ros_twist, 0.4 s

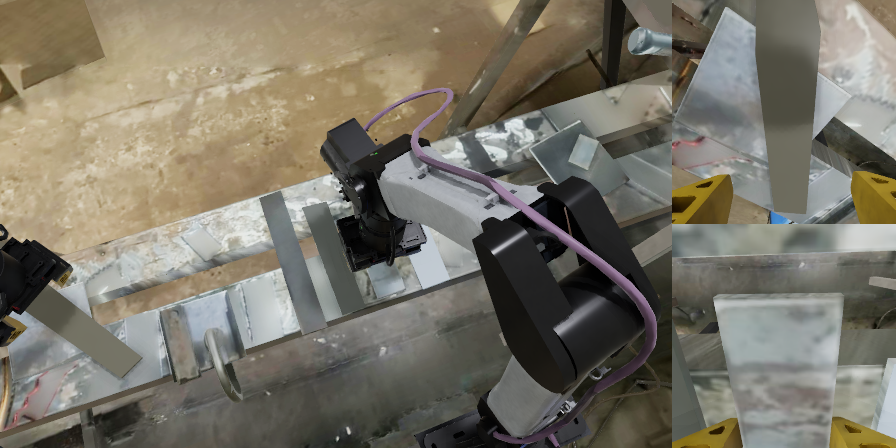R 278 -173 16, -2 0 -100, -5 -100 0, 41. L 351 259 89, -1 0 -100, 58 -81 0, 60. Camera 39 -17 804, 36 -14 -92, -36 -93 0

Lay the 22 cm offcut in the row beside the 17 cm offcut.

right_twist: {linear: {x: 0.008, y: 0.003, z: 0.006}, angular: {x: 0.00, y: -0.02, z: 0.00}}
right_gripper: {position: 0.000}
left_twist: {linear: {x: 0.000, y: 0.000, z: 0.000}, angular: {x: 0.00, y: 0.00, z: 0.00}}
left_gripper: {position: 0.060}
